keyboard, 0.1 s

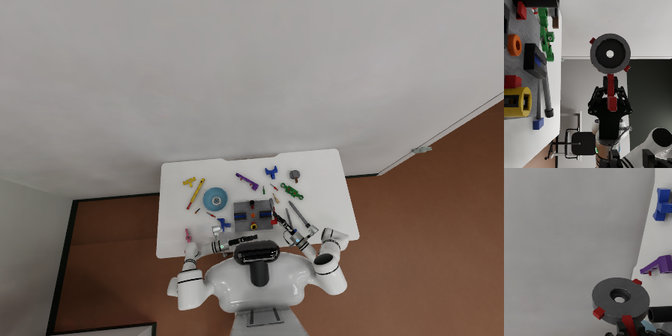R 113 1222 198, -67 2 75, 3 100 0, 12. L 2 1219 83, 97 0 23, -1 -100 0, 30. Camera 1396, -1 93 36, 100 1 0

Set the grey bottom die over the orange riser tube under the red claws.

R> a4 r2 s1 j1 x12 L> f1 x1
